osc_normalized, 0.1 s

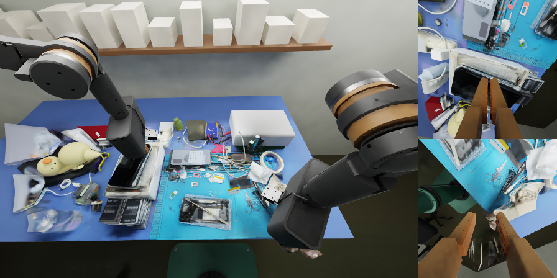R 295 -162 158, 1 0 -100, 78 -63 0, 22. L 474 207 168, 0 0 -100, -97 -26 -1, 2. Base. Camera 231 -2 538, 60 2 -80, 0 -100 -2

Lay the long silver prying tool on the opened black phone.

done
